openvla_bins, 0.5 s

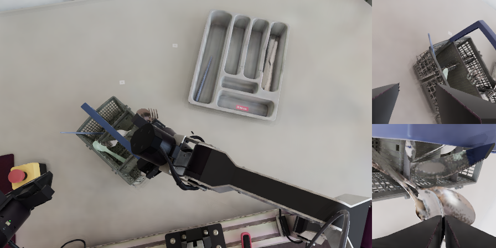R -85 5 592, -44 -35 83, -64 -53 -56, 3. L -320 122 530, 5 -44 90, 88 -41 -25, 39. Camera 762, 0 -26 -96

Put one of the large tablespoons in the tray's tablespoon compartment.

168 93 81 94 119 127 0 128 128 128 128 128 128 118
